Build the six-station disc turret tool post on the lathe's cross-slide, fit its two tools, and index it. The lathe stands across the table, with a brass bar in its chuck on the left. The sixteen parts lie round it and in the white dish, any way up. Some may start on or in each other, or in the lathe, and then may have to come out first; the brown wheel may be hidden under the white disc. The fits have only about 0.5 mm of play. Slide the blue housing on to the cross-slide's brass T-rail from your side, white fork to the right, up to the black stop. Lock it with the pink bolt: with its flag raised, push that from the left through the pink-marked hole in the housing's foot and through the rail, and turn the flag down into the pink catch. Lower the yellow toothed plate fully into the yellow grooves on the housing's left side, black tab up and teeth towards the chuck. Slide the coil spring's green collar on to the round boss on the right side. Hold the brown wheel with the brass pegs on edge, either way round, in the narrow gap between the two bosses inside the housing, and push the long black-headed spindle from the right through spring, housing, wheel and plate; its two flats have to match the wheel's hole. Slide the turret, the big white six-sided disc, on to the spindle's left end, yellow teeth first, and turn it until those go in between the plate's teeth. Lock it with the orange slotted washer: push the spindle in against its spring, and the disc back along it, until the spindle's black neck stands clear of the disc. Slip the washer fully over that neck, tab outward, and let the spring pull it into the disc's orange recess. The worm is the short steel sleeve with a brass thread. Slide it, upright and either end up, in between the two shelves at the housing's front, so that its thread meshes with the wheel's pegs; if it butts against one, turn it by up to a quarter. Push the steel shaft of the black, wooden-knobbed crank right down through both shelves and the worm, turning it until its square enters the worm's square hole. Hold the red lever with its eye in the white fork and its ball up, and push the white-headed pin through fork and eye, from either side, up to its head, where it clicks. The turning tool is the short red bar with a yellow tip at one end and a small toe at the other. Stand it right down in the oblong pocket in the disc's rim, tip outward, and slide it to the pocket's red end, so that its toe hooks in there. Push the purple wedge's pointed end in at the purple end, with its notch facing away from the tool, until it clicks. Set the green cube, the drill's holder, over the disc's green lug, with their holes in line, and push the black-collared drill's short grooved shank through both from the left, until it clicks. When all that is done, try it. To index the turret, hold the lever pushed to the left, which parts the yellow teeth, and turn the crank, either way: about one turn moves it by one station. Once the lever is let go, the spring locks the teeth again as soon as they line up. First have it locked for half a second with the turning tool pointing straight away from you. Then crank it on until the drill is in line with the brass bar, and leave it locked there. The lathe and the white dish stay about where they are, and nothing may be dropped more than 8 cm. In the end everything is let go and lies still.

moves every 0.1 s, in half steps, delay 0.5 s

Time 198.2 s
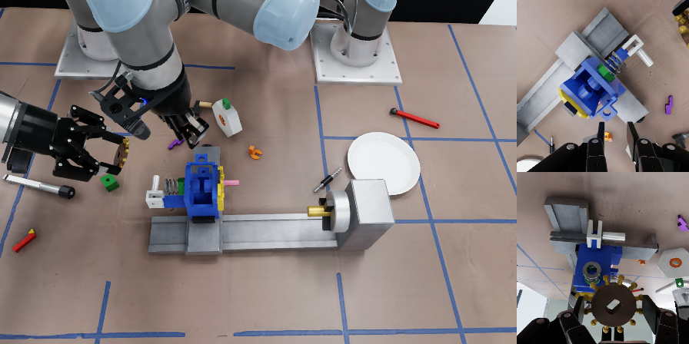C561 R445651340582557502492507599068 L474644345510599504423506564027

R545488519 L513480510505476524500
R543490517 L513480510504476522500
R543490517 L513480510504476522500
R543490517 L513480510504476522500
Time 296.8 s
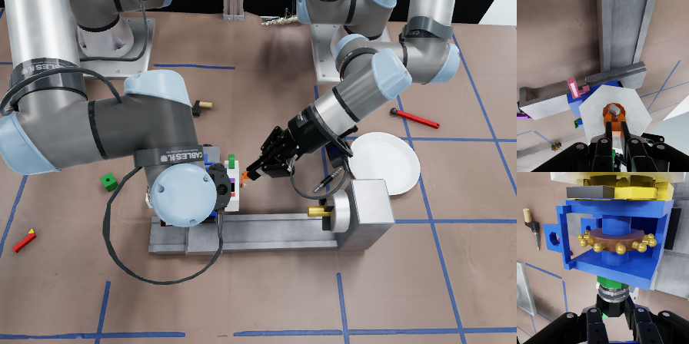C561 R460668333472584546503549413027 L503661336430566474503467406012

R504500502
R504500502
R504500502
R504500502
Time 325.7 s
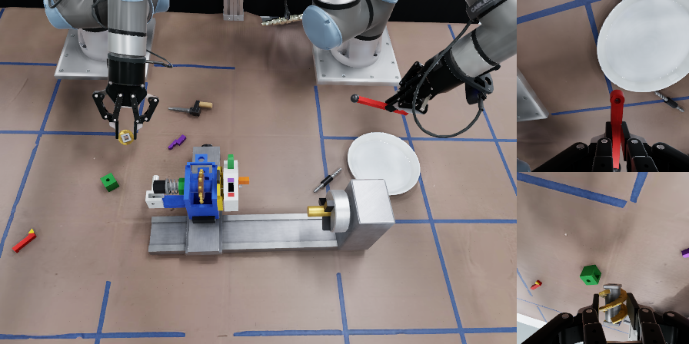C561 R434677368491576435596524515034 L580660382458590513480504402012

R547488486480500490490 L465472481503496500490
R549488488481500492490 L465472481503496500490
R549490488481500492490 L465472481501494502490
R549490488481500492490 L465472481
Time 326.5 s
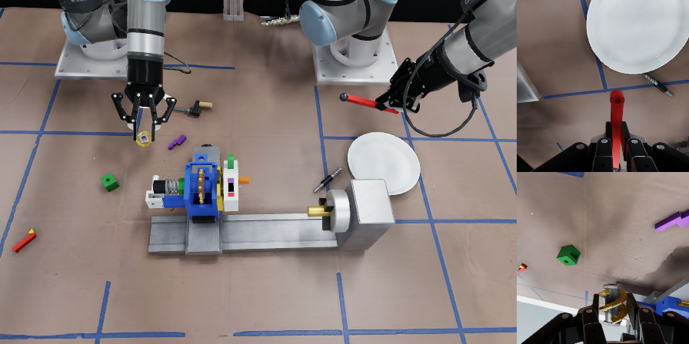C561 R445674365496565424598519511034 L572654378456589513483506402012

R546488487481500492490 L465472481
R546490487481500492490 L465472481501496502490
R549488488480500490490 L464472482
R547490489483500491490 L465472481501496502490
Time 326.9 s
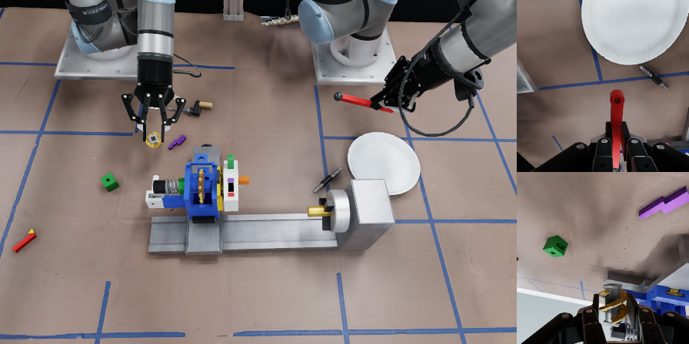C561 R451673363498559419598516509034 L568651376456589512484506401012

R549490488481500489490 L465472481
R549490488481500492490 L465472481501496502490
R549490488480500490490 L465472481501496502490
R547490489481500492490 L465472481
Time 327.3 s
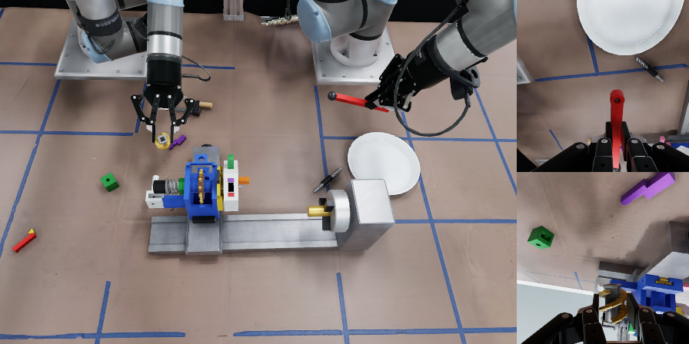C561 R457672362500552415599514508034 L564648373455588512486506401012

R547488489481500492490 L465472481501494502490
R547488489481500492490 L464472482
R546488487481498492490 L465472481
R544490489481498492490 L467474483501496502490
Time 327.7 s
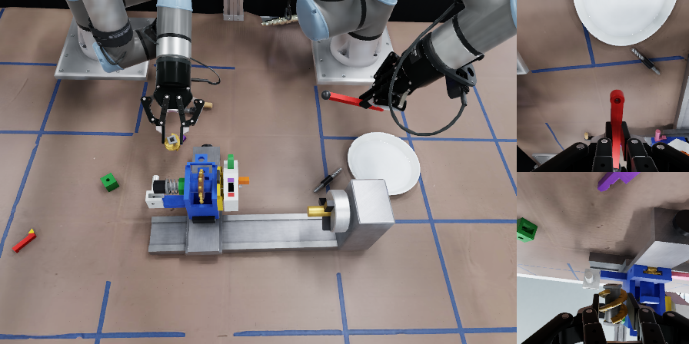C561 R462671360501545411599510507034 L559645371454588512487507401012

R535492490485500494490 L473478485
R533494490487500493490 L475480487
R530494490488500494490 L477482487
R528494491488500494490 L477482487500498500490
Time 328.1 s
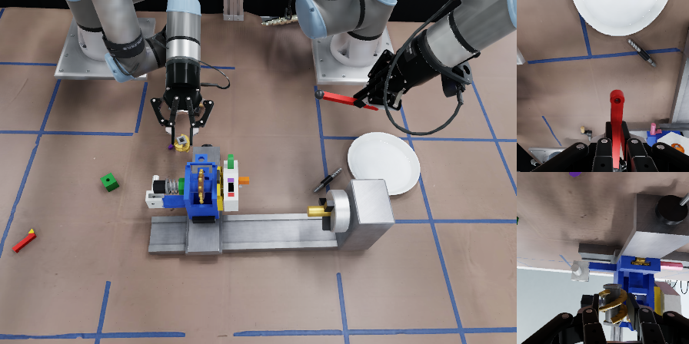C561 R468669359503538408600507506034 L555642369454588512489507401012

R528494491489500496490 L479482489500496500490
R525494490491500495490 L480482490
R524494492492500496490 L481484489
R521496491492500496490 L483486491
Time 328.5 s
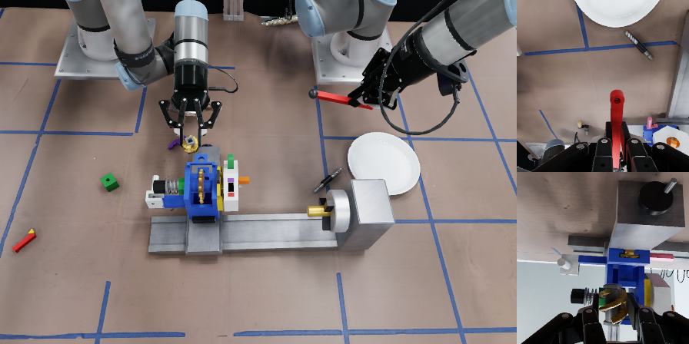C561 R472669358504532405600505506034 L552639367453588512490508401012

R518496494493500498490 L487488493
R514498492 L491490495
R510498490 L495492496
R507498490 L498494497
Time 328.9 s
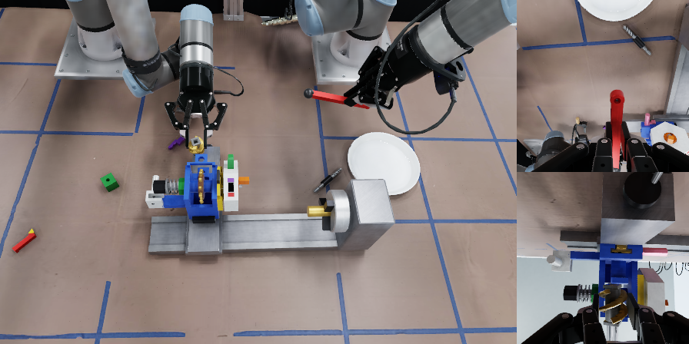C561 R475668356505528404600503506034 L549638366453587511492508401012

R506498488 L499496498
R504498489
R504500489499500498490
R504500489
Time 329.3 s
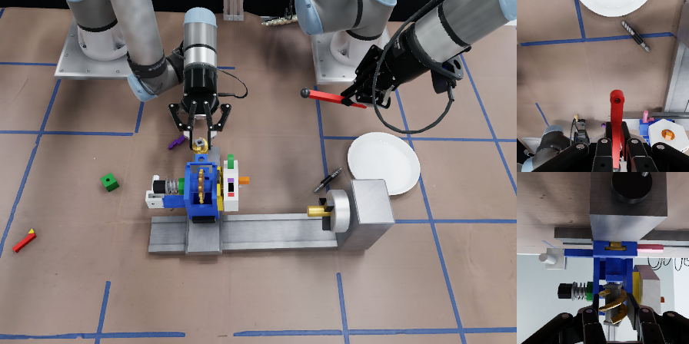C561 R477668356505525403600502506034 L548637365453588511492508401012

R504500489
R503500490
R503500490
R503500490
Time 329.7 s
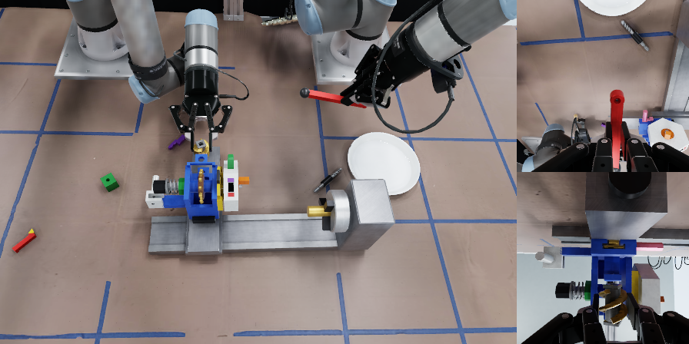C561 R477667354505525403600502506034 L547636365453588511492508401012

R503500490
R503500490
R504500492
R504500492
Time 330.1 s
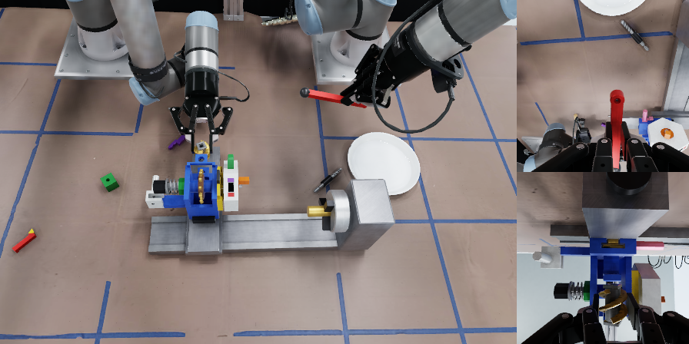C561 R478667353505524403600501505034 L547636365453588511492508401012

R504500492
R502500493
R504500495
R502500496
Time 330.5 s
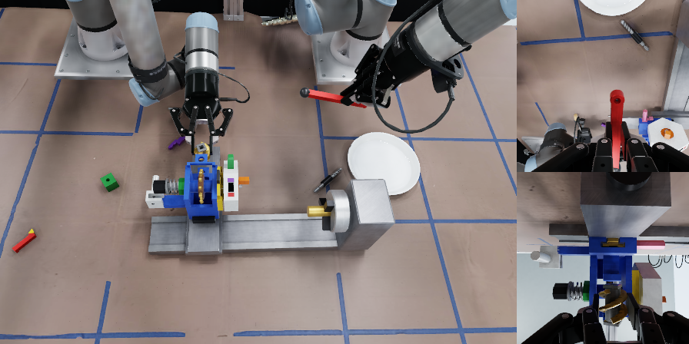C561 R478667352505524403600501505034 L547636365453588511492508401012

hold
hold
hold
hold
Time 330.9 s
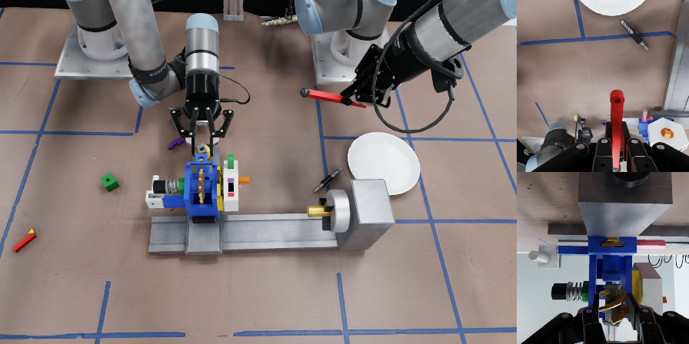C561 R478667351505524403600501505034 L547636365453588511492508401012

hold
R500500500497492500490
R500502500496484498490
R500502497496486498490
R499502496499488498490
R499500496499492498490
R499500496
R499500496500496500490
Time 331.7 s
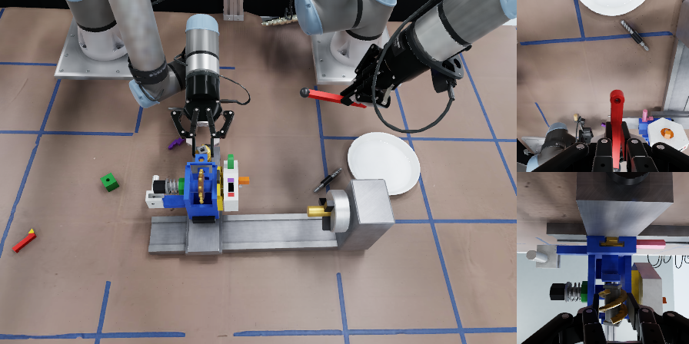C561 R479667351507524403600501507034 L547636365453588511492508401012

R500500493500494500490
R499500496
R501500494
R499500496500494500490
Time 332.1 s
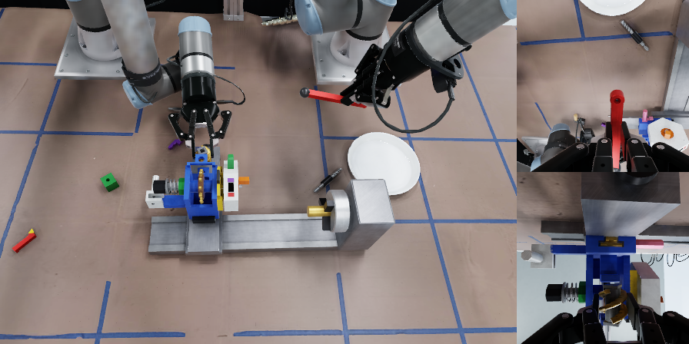C561 R479667350512523403599501512034 L547636365453588511492508401012

R500500493
R499500496
R498500494500494500490
R498500494
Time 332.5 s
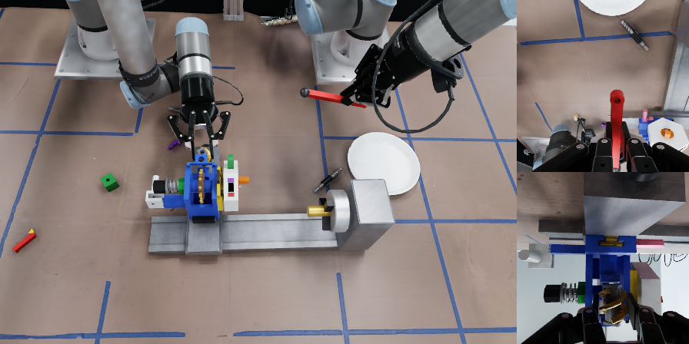C561 R479667349514523404599501514034 L547636365453588511492508401012

R500500493500494500490
R499500496
hold
hold
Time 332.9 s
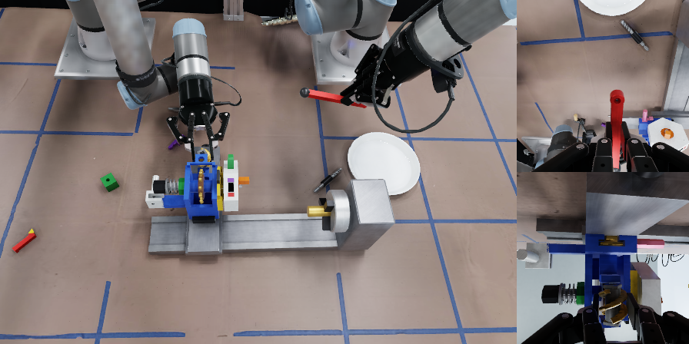C561 R479667349516523404599501516034 L547636365453588511492508401012

hold
hold
hold
hold
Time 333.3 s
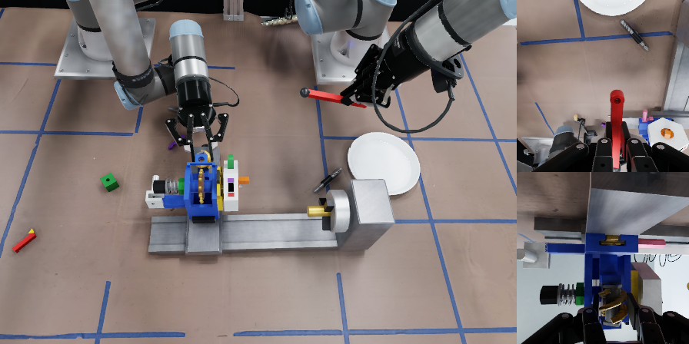C561 R479667348518523404598501518034 L547636365453588511492508401012

R500500497500498500490
R500500493
R500500490499496498490
R500500490
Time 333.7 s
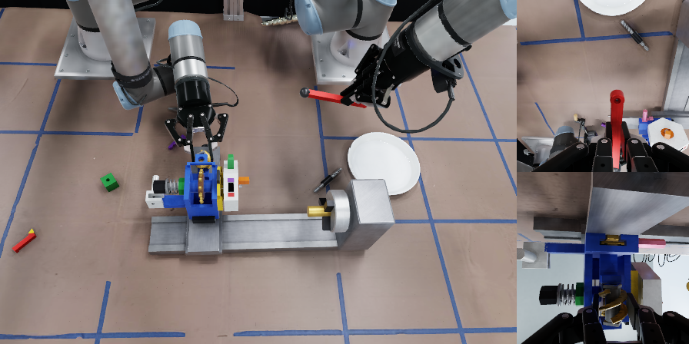C561 R479667348518523404598501519034 L547636365453588511492508401012

R500500490
R500500490
R500500490
R501500492497498500490
R501500492
R501500492497500500490
